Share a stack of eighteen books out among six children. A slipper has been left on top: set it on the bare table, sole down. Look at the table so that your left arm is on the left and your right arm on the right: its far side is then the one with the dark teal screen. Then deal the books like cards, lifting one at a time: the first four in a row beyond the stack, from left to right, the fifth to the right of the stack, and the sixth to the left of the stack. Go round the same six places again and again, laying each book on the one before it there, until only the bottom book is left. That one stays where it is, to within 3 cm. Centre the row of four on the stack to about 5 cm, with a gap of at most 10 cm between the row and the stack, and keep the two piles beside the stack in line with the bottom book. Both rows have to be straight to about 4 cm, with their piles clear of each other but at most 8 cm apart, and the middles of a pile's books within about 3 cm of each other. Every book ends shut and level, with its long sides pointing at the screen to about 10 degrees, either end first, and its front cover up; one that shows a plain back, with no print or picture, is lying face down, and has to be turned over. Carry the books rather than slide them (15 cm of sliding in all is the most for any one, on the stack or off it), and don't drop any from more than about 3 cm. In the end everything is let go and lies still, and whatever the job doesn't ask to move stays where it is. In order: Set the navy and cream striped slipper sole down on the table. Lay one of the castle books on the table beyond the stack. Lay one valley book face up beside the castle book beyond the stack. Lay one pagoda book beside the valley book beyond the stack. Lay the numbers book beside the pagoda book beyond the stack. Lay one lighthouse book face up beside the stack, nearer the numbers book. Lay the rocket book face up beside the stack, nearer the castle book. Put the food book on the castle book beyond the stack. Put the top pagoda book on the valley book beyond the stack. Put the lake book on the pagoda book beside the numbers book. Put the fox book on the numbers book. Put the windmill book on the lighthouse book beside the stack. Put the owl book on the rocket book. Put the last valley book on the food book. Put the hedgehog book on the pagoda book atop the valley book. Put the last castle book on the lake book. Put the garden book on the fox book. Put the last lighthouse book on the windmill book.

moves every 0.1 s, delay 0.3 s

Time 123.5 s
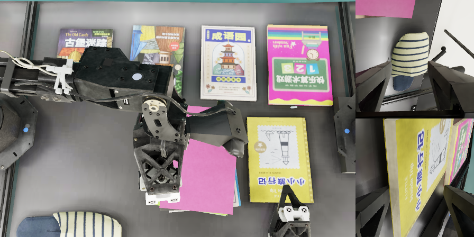C575 R560693256503551586501414551055 L493638262490591460517462409037

R500498473496499500500 L518501526486496500505
R500498465497498500500 L520502526482497499505
R500499471497498499500 L516501519486498499500
R497486477496499499500 L516504523486497499500
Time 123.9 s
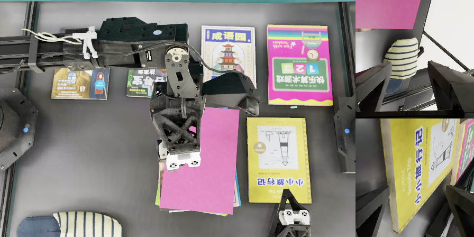C575 R560693252504555584503416554059 L498637269492584446522449417038

R493474481494500499500 L517505524483499498500
R492475485494500499500 L514504520486499498500
R485473486489501499500 L513506524486498497500
R476471487485501499500 L514507523484499496500
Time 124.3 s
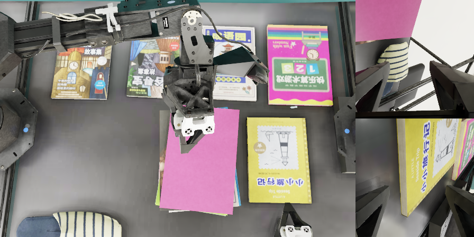C575 R559690245504555584501416555059 L504639277494574433524435427041

R475472488485501500500 L512508521485499496500
R472472490484501500493 L511508521486499496500
R469471490482501500493 L510509521485499495500
R466468491480501501500 L511510521484499495500
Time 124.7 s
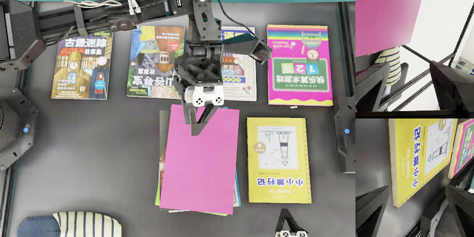C575 R554683242507562579499421562059 L508642285496562421524424439041

R464467494480501502495 L510511523485499495500
R464467495481501502495 L509512522485499494500
R464466495480500502500 L508511521485499493500
R475473495485500503500 L505506514489499495500
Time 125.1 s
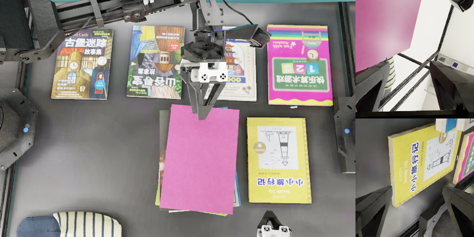C575 R544675241510573567499433574052 L512646292499549413522415452041

R474474497484500504500 L505508516489498494500
R470472497482499504500 L506511518486498492500
R468471498481500504500 L505514520486498493500
R463473503479502506492 L505517523485497492505
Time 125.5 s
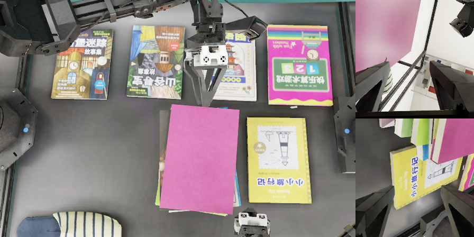C575 R534668242512583554500445584049 L514651298502536407518408465041

R462476503478502507492 L504518523484496490505
R469479501482501507500 L503514518487497492500
R472483500483501508495 L502511513489497493500
R475486498484501509500 L502510509490497493500
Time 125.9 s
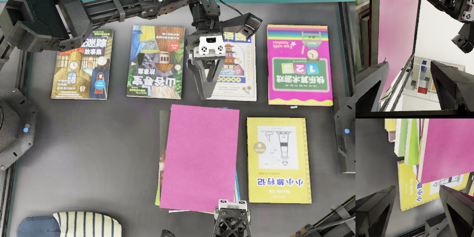C575 R524663244513592538503461592043 L515658304506521402513403480044

R476486499485501509500 L502510506491497493500
R478484499487501509500 L501508506492498494500
R483488498490500507500 L501506503494498496500
R487490495492499507500 L501504500495498496500
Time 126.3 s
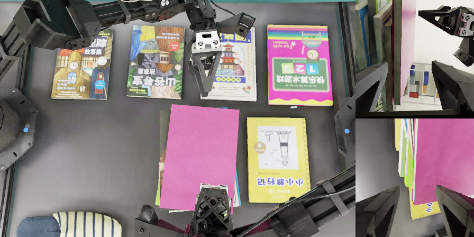C575 R516662246511597523508476597037 L516664308510510401507401491045

R489492494493498507500 L501503498496498497500
R491493494494498506500 L501504496496498498500
R492495495495498505500 L502504494497499497500
R492495497495499505500 L501504494496499497500
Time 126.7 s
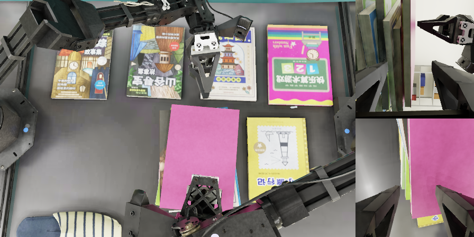C575 R512663248508598516512484598037 L517667308512505401504400496045

R493495496495499505500 L501503494496499498500
R494493496496499504500 L500501496497499498500
R495490495496498504500 L500500497497500498500
R495490494496498504500 L500499498497500498500
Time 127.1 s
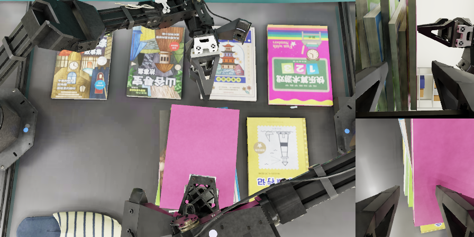C575 R511665248506599513512486598037 L517668307513503401502400497045

R495490494496498504500 L500498498
R495490495497498504500 L500497498
R496489495497498504500 L500497499
R497491497498499503500 L500498499
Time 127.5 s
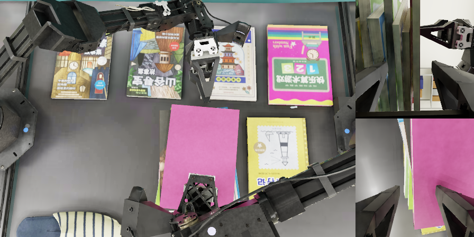C575 R511665248506599512512487598037 L517669307513502401503400498045

R498494498
R499497498
R499498499
R499498499
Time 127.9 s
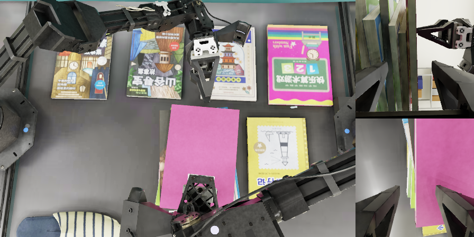C575 R510663247503599510511489599037 L517669306513500401501400500045

hold
hold
hold
hold
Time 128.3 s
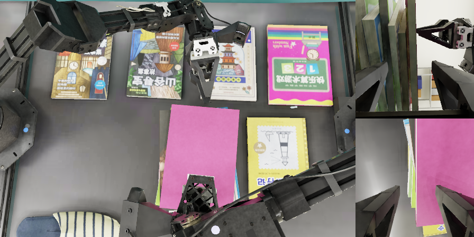C575 R510663247502599510511490599037 L517669306513500401501400500045

R500504500
R500506501
R500509501
R502512502
R503511502
R503510501
R503509500
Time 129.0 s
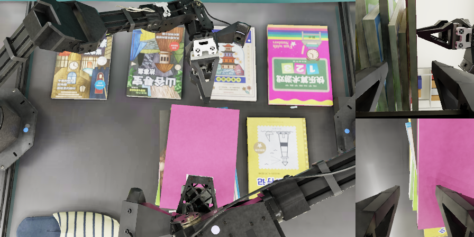C575 R509664247501600509511491599037 L517669306513500401501400500045

R502509501
R502509501
R502510501
R503511502
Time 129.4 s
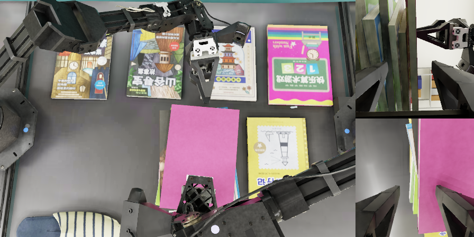C575 R509665247501600509511491599037 L517669306513500401501400500045

R503513502
R503512502
R500500500500500500500
R500500500
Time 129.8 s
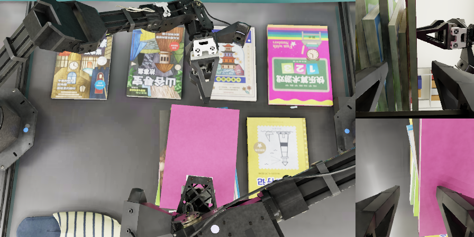C575 R509666247500600509511491599037 L517669306513500401501400500045

hold
hold
R501501507
R501501514
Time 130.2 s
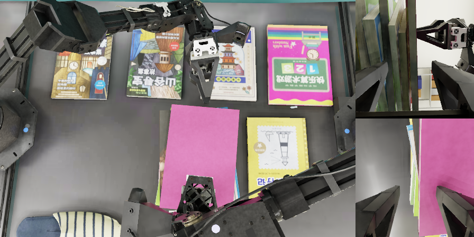C575 R509666247500600509511491599037 L517669306513500401501400500045

R503501519
R504503522
R504503524
R505505525
R505505523
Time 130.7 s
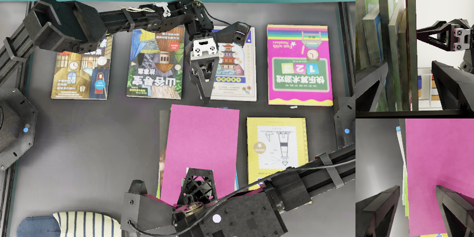C575 R509665251499600508511492599037 L517669306513500401501400500045

R504505517
R504505513
R504505512
R504505511
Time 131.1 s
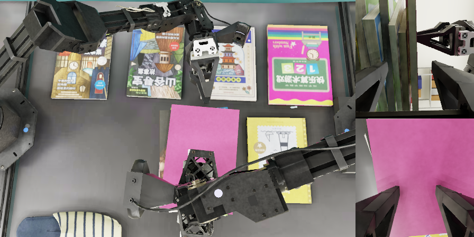C575 R509665258499600508511492599037 L517669306513500401501400500045

R503505512
R504506511
R504506511
R504506510
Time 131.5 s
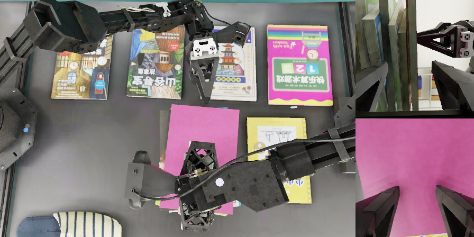C575 R510665262499600508511492599037 L517669306513500401501400500045

R503506508
R503505505
R503505503
R503506502
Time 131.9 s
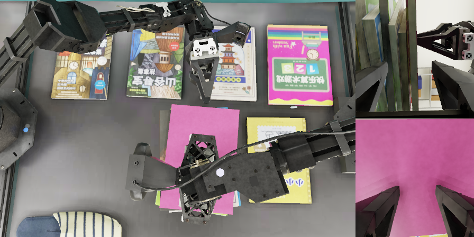C575 R510665265499600508511492599037 L517669306513500401501400500045

R503506501
R502505502
R503505502
R503506502
R502505502
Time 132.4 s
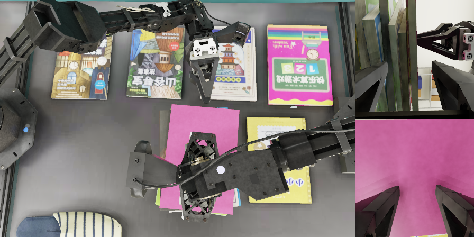C575 R510665265499600508511492599037 L517669306513500401501400500045

R501504502
R501504501
R501505501
R501505501
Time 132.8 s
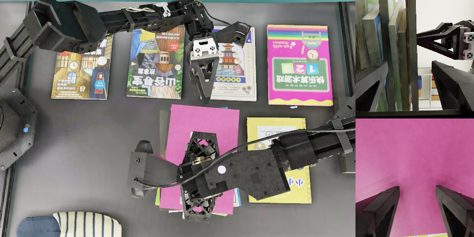C575 R511665265499600508511492599037 L517669306513500401501400500045

R501504500
R501504501
R501496495
R500488489
R498487478
R496490469
R497495472
R497497474
R496498477
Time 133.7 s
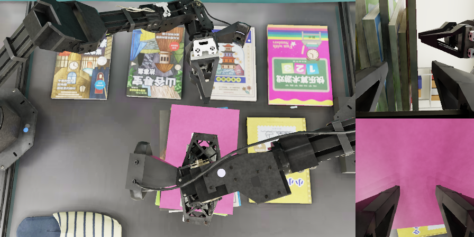C575 R511662263501600509512491599037 L517669306513500401501400500045

R496499476
R497498476
R497498482
R497500485
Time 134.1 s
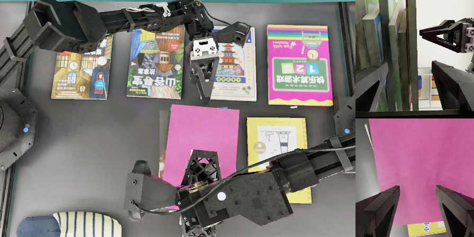C575 R511661256501600509511490599037 L517669306513500401501400500045

R497501486
R498501485
R498501484
R498503483
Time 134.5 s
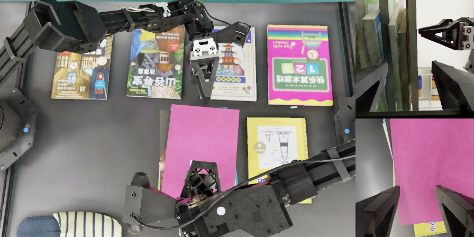C575 R510662253501600510511490599037 L517669306513500401501400500045

R497502486
R498499488
R498498490
R497498492
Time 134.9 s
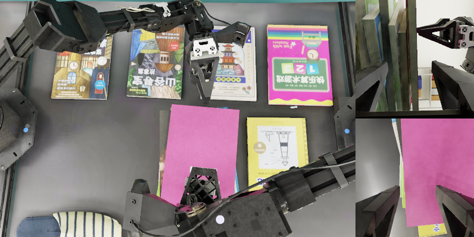C575 R511663250501600510511490599037 L517669306513500401501400500045

R498499492
R498498491
R498499493
R499499496
hold
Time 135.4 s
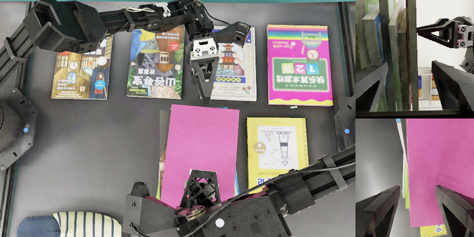C575 R510663249501600509511490599037 L517669306513500401501400500045

hold
hold
hold
hold
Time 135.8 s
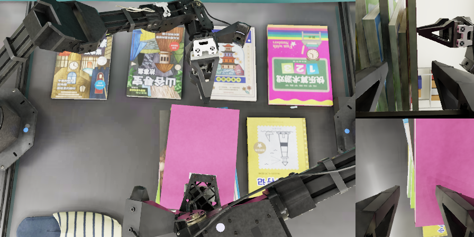C575 R510663247500600509511491599037 L517669306513500401501400500045

hold
R500503500
R500506500
R500508500
R502510501
R502509502
R503509501
R503509501
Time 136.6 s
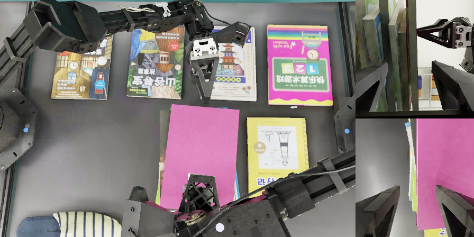C575 R509664247499600508511492599037 L517669306513500401501400500045

R503508502
R503509502
R503509502
R503509502
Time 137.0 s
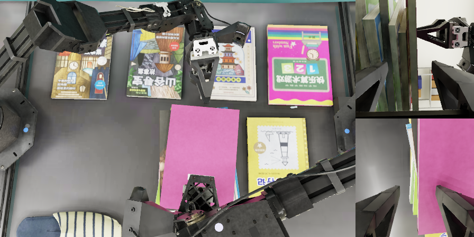C575 R509665247499600508511492599037 L517669306513500401501400500045

R500500500500500500500
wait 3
R501501507
R502501514
R502501520
R503500525
R503500532
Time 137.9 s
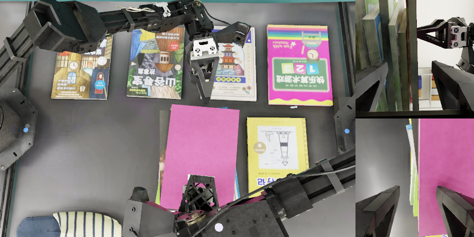C575 R509666247498600508511492599037 L517669306513500401501400500045

R503501534
R503501532
R502501526
R502502524
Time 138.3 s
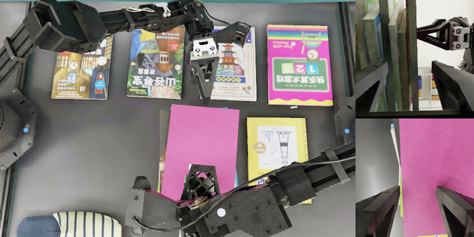C575 R510666252498600507510493599037 L517669306513500401501400500045

R502501524
R502501524
R501502524
R502502523
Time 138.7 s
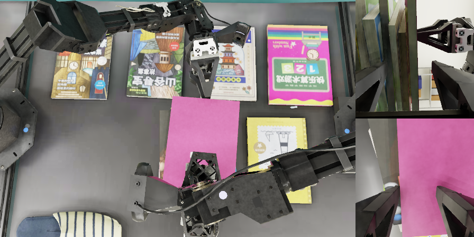C575 R510666257498600507509493599037 L517669306513500401501400500045

R502502522
R502502523
R502502520
R502502518
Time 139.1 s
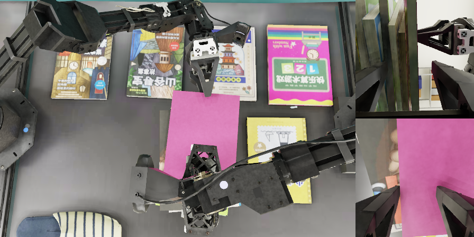C575 R511666260498600507509493599037 L517669306513500401501400500045

R501502515
R502501515
R502503514
R502502514
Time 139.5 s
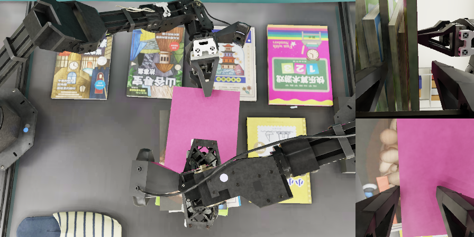C575 R511666262498600507510493599037 L517669306513500401501400500045

R501502514
R501501514
R501501514
R501501514
R502503513
R501501514
R502502514
R501501514
R501501514 L500499500501500500460
R502501514 L500498500500500500460
R502502514 L500497501500499500469
R501502514 L499498500501500501489
R503487511 L499496500501500501489
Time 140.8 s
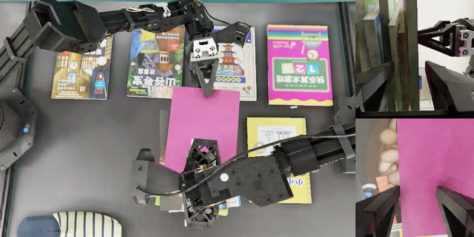C575 R511666262498600507510493599037 L517668306513499401501400501022

R504472509 L499493500501500500489
R503470507 L499492499
R507465512 L498479497501501501490
R515464513 L498466497500500502490
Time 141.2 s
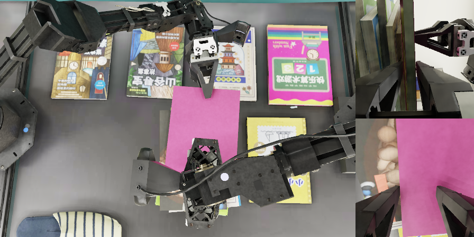C575 R512665263500600508510492599037 L517668307514499401501400501012

R523469518 L495459495495499505490
R530478523 L493456494491497508490
R525487520 L494463496491497507490
R526491520 L493466496491497508490
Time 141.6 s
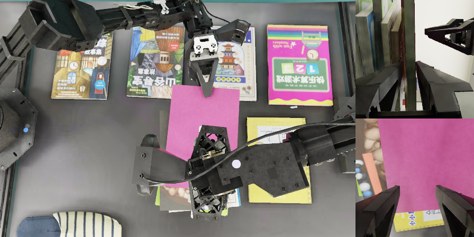C575 R515655267500600508511492599037 L517665306515499401506400502012

R530493520 L491465495490497509490
R526493518 L491467496491498507490
R528496518 L489468495490499508490
R533499519 L487466495489499510490
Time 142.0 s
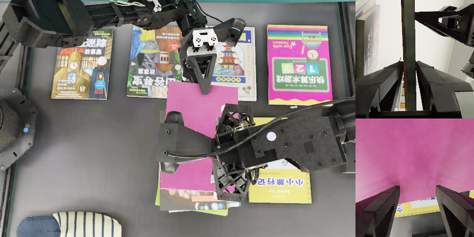C575 R525650274499600508511492599037 L514657305519491402519403513012

R528499516 L488469496490499508490
R529501516 L487469496490499509490
R533503517 L485470494489500511490
R528503514 L486472495491500508490
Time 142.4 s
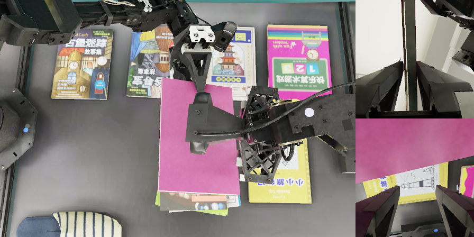C575 R535649281499600508512492599037 L511650303523482404532409524012

R529505514 L484473495491501508490
R534509514 L482474494490502511490
R529508512 L484477495491502509490
R530511512 L482477494490503510490
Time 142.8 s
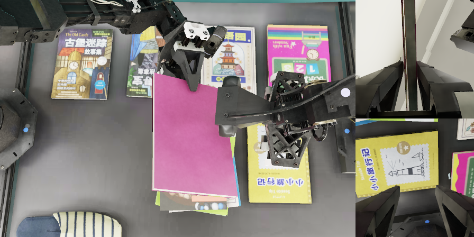C575 R545649287498600508512492599037 L507643301526475407544417534012

R533512511 L480477493490504511490
R529511509 L482479494491503509490
R516508505 L479479492491504511490
R506506502 L475479491489506514490
